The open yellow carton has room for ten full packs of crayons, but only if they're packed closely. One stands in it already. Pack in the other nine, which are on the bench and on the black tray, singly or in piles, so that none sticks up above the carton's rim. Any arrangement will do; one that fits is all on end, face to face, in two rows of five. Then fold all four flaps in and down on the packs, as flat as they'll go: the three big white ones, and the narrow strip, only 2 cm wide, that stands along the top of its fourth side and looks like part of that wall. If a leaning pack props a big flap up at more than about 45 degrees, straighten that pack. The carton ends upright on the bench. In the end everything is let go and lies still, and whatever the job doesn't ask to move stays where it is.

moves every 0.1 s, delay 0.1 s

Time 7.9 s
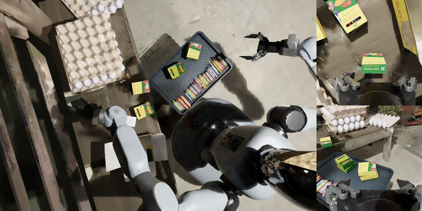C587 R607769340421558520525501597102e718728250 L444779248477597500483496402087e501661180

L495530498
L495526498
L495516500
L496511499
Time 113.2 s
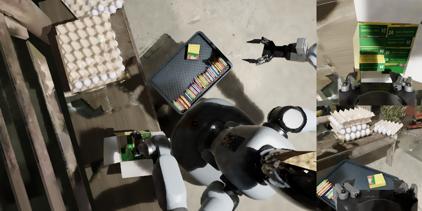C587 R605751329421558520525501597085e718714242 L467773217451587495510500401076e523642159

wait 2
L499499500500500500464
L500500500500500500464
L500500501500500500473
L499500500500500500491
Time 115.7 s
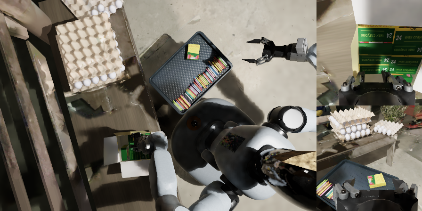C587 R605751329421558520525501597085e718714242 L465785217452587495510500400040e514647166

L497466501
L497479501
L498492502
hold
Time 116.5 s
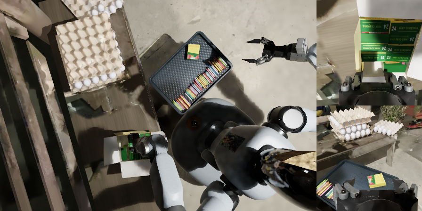C587 R605751329421558520525501597085e718714242 L465774218451587495511501401059e521643159

L523489527513494497518
L532495539518492495507
L536501546521490495500
L539507547522490493500
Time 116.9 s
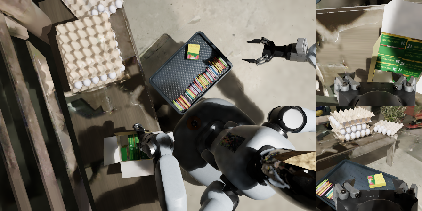C587 R605751329421558520525501597085e718714242 L474770229455589508523520405086e520644155

L541509546521490491500
L541510546520490490500e481513508
L541511546520491490500e482511515
L539513544519490489500
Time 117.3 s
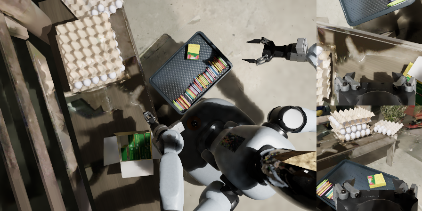C587 R605751329421558520525501597085e718714242 L490773249463588530542544421086e511651154

L540516543518490487500
L541518544518491486500e475522527
L541519543517492485500e481517536
L539521541516492486500
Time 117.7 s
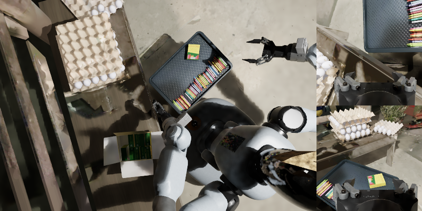C587 R605751329421558520525501597085e718714242 L504778268473583549562554443086e501660163

L539523542516492485500
L541526541514493483500e479535543
L538526542514493482500e482538544
L535527541514493483500
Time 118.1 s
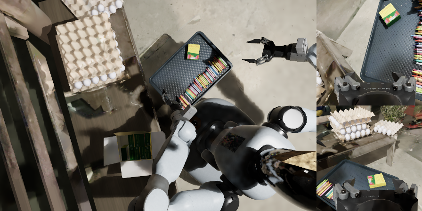C587 R605751329421558520525501597085e718714242 L520786285484574565579549464086e492673178

L536530540513493482500
L537531540512495481500
L535531540512495481500
L533532540511495481500
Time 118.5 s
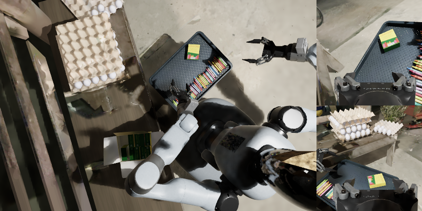C587 R605751329421558520525501597085e718714242 L534797302495562578592533479086e486694193

L534533539510496480500
L531531539510496481500
L530531537509497482500
L523524527506498486500
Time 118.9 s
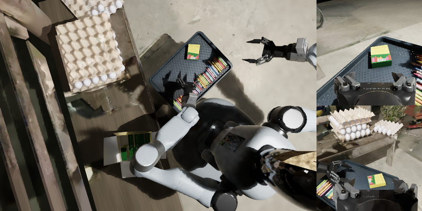C587 R605751329421558520525501597085e718714242 L547808318506549587599509488086e487718203

L513517518504498491500
L506506510503499496500
L503503503e503500507
L502500501e502495505
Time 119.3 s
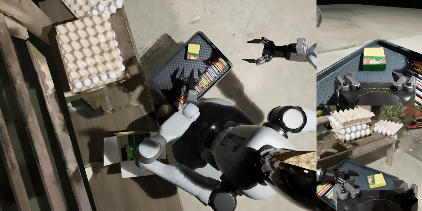C587 R605751329421558520525501597085e718714242 L552814324510543590599498490086e489730207

hold
hold
hold
L502504508
L503508516
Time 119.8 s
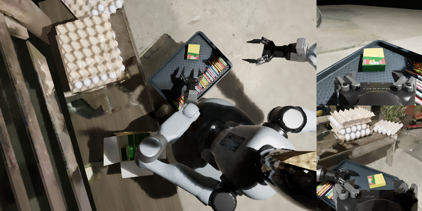C587 R605751329421558520525501597085e718714242 L552814325510543590599498490086e490729209

L504513525
L505514529
L504513528e516507522
L502511524e514505519
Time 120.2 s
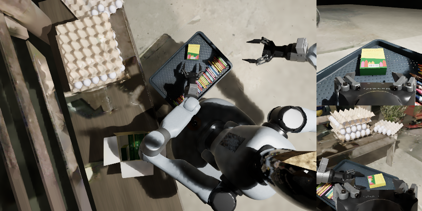C587 R605751329421558520525501597085e718714242 L554818335510543590599498490086e494733215

L500508517
L498506510
L500503504
L501501501
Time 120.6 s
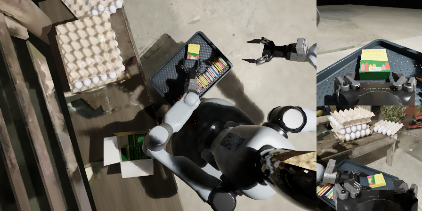C587 R605751329421558520525501597085e718714242 L554821341510543590599499490086e498734220

L502501500
L502501500
hold
hold
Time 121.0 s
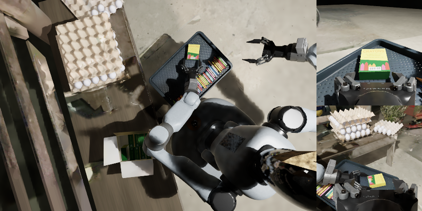C587 R605751329421558520525501597085e718714242 L554821341510543590599499490086e498735220

hold
L500500500500500500465
L500500500500500500465
L500500500500500500473
L500500500500500500485
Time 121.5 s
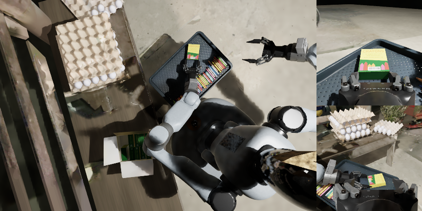C587 R605751329421558520525501597085e718714242 L554821341510543590599499490066e498735220

L500500500500500500485
L500500500500500500485
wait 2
L500496499
L500492498
L500481497
L498470497
L494461492
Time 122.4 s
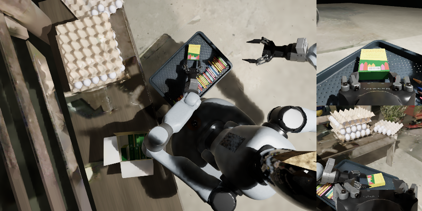C587 R605751329421558520525501597085e718714242 L555818339510544589599498490066e497731219

L491457486501501501490
L482459476500500503490
L477461469500500504490
L474464463499501505490
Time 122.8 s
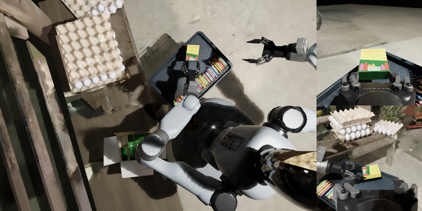C587 R605751329421558520525501597085e718714242 L549803332509544589599501490066e491719211

L471465461498501506490
L471466461498501507490
L472466461498501508490
L472468460497501509490
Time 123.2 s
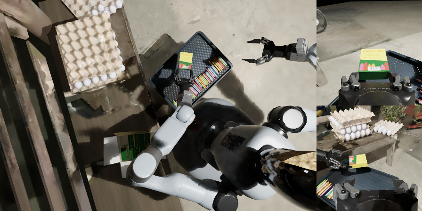C587 R605751329421558520525501597085e718714242 L537790317505548588599509489066e484704194

L471468460497501509490
L470468460497501510490e501466444
L469470459496501511490
L469471459496501512490
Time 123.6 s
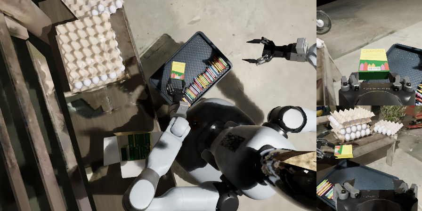C587 R605751329421558520525501597085e718714242 L525779301500553585597522487066e484689174

L468472459495502513490
L467474458493502515490
L466475458493502516490
L467477458492504518490
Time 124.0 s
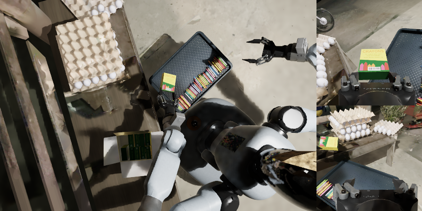C587 R605751329421558520525501597085e718714242 L512770284491561579590538481066e490678151

L465479457490504519490
L464481457489504519490
L464482457488505520490
L464486456486505520490e537473472
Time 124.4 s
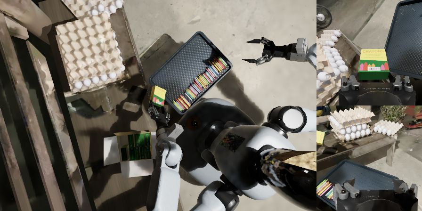C587 R605751329421558520525501597085e718714242 L498763266479569569575557466066e501671133

L464487456486506519490e540468480
L462490455484507519490
L461492454484506518490
L461493455483507518490
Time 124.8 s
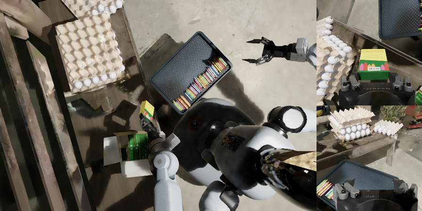C587 R605751329421558520525501597085e718714242 L484760248466576555554564445066e515661125

L462495455481508517490e536471505
L462497454478509517490e534468515
L461498453476509517490
L464500455475509516490
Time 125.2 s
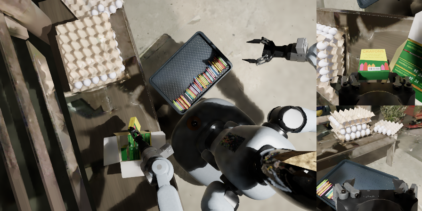C587 R605751329421558520525501597085e718714242 L470759229453580537529554421066e528650128

L466500457475510514490
L475500469481508510490
L483501478487504506490
L492501490494502503490
